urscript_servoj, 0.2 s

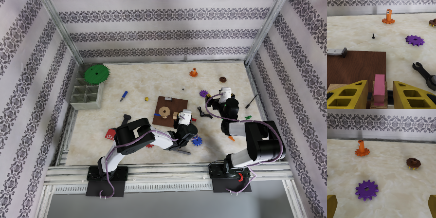R joints 4 84 20 49 0 -1, 385 -285 125, 96 6 -27, 6 -100 1, 93. L joints -68 122 60 33 -56 -26, 290 -97 78, 95 -19 -26, -19 -98 2, 24. Camera -177 22 957, 50 0 -87, -2 -100 -1
servoj([0.0659, 1.4684, 0.3464, 0.8540, 0.0016, -0.0206]) # right
rq_move(0) # right
servoj([-1.1877, 2.1296, 1.0461, 0.5837, -0.9755, -0.4549]) # left
rq_move(188) # left

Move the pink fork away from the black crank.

servoj([-1.1709, 2.1347, 1.0414, 0.6016, -0.9369, -0.4227]) # left
rq_move(189) # left
